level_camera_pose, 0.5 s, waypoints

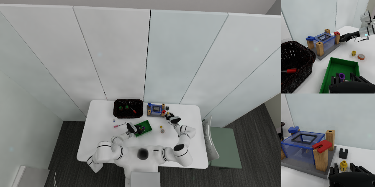R 311 1442 591, -23 50 84, 96 0 26, 33. L 27 1366 419, 62 61 50, 63 0 -78, 29. Camera 1462, 1 86 50, 100 -1 0
R578861398477550584596500526033 L507841355562561550563500422029

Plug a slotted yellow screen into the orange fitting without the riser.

R577862399478550584597500526000 L507841355562561550563500422028
